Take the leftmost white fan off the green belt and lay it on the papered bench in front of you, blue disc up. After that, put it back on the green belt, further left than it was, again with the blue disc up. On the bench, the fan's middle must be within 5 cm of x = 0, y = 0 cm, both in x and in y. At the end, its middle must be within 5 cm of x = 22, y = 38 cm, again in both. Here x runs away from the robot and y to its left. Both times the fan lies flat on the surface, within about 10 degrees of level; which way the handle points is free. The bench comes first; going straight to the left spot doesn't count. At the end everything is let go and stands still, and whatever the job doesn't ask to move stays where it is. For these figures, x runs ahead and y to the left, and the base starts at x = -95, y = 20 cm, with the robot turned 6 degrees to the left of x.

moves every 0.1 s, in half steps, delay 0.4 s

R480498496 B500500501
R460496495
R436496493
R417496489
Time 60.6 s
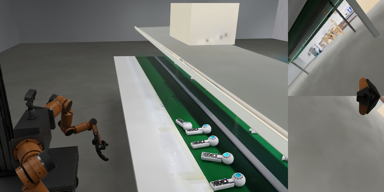C521 R473832558568569525470495595150e365805540 L405862811580537547548508413151e309809805 E500513

R432498492
R452500493
R478500496
R496500499
hold
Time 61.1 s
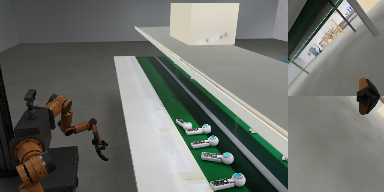C521 R458830556568569525470495595150e357806535 L405862811580537547548508413151e309809805 E500513

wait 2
R500486500e500486500 L500486500e500486500
R500472500e500472500 L500472500e500472500
R500464500e500468498 L500462500e500468500
R500468500e500464502 L500468500e500464500
R500462500e500460502 L500464500e500460500
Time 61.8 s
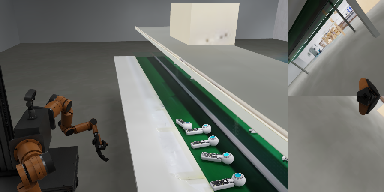C521 R453830555568569525470495595150e352805532 L405862811580537547548508412151e309808805 E500513

R500464500e500464500 L500464500e500464500
R500466500e500464500 L500464500e500464500
R500464500e500464500 L500466500e500464500
R500464500e500464500 L500464500e500464500
R500464500e500466500 L500464500e500466500
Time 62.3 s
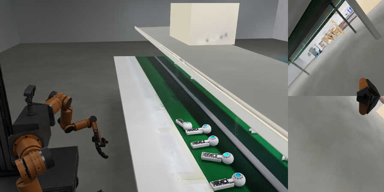C521 R453822555568569525470495595150e352797532 L405853811580537547548508412151e309800805 E500513

R500464500e500466500 L500466500e500466500
R500466500e500464502 L500466500e500464500
R500466500e500464502 L500464500e500464500
R500464502e502466500 L500464500e500466500
R500464500e502466500 L500464500e500466500
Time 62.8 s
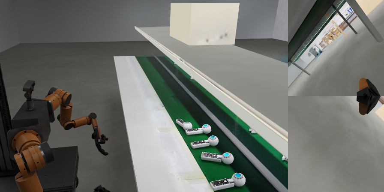C521 R453813555568569525470495595150e352789532 L405844811580537547548508412151e309791805 E500513

R502466500e500464500 L500464500e500464500
R500466500e500464502 L500466500e500464500
R500464500e500466500 L500466500e500466500
R500464500e500466500 L500464500e500466500
R500464500e500464500 L500464500e500464500
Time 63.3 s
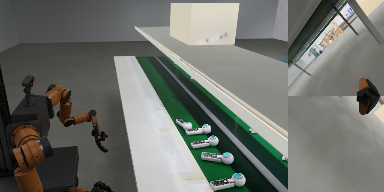C521 R453805555568569525470495595150e352781532 L405836811580537547548508412151e309783805 E500513

R500464500e500464500 L500464500e500464500
R500466500e500464500 L500464500e500464500
R500466500e500466500 L500466500e500466500
R500464500e500466500 L500466500e500466500
R500464500e500464500 L500464500e500464500
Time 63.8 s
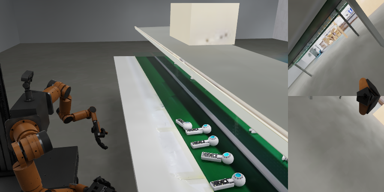C521 R453796555568569525470495595150e352772532 L405828811580537547548508412151e309775805 E500513

R500464500e500464500 L500464500e500464500
R500466500e500464500 L500466500e500464500
R500466500e500466500 L500466500e500466500
R500464500e500466500 L500464500e500466500
R500464500e500464500 L500464500e500464500
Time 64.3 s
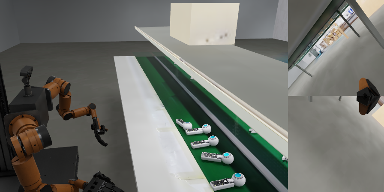C521 R453787555568569525470495595150e352762532 L405818811580537547548508412151e309765805 E500513

R500464500e500464500 L500464500e500464500
R500466500e500464500 L500464500e500464500
R500466500e500466500 L500466500e500466500
R500464500e500466500 L500466500e500466500
R500464500e500464500 L500464500e500464500
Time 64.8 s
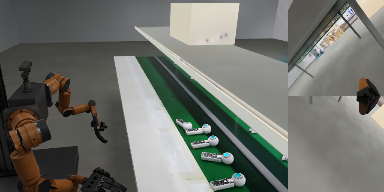C521 R453778555568569525470495595150e352754532 L405809811580537547548508412151e309756805 E500513

R500464500e500464500 L500464500e500464500
R500466500e500464500 L500466500e500464500
R500466500e500466500 L500466500e500466500
R500464500e500466500 L500464500e500466500
R502464500e500464500 L500464500e500464500
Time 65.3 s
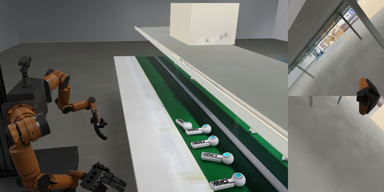C521 R453769555568569525470495595150e352745532 L405801811580537547548508412151e309748805 E500513

R502464500e500464500 L500464500e500464500
R500464500e500464500 L500464500e500464500
R500466500e500464500 L500466500e500464500
R500466502e500466500 L500466500e500466500
R500464502e500466500 L500464500e500466500
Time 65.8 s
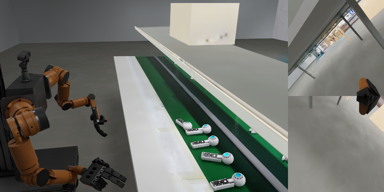C521 R453760555568569525470495595150e352736532 L405792811580537547548508412151e309739805 E500513

R500464500e500464500 L500464500e500464500
R500464500e500464500 L500464500e500464500
R500466500e500464500 L500466500e500464500
R500466500e500466500 L500466500e500466500
R500464500e500466500 L500464500e500466500
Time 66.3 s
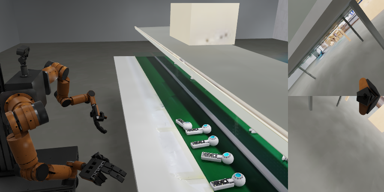C521 R453752555568569525470495595150e352727532 L405783811580537547548508412151e309730805 E500513

R500464500e500464500 L500464500e500464500
R500464500e500464500 L500464500e500464500
R500466500e500464500 L500466500e500464500
R500466500e500466500 L500466500e500466500
R500464500e500466500 L500464500e500466500
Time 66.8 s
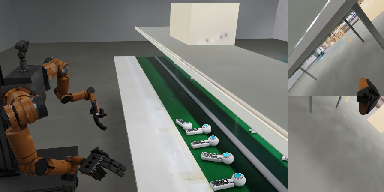C521 R453743555568569525470495595150e352719532 L405774811580537547548508412151e309721805 E500513

R500464500e500464500 L500464500e500464500
R500464500e500464500 L500464500e500464500
R500476500e500476500 L500478500e500476500
R500492500e500492500 L500492500e500490500
Re500498502 Le500498500
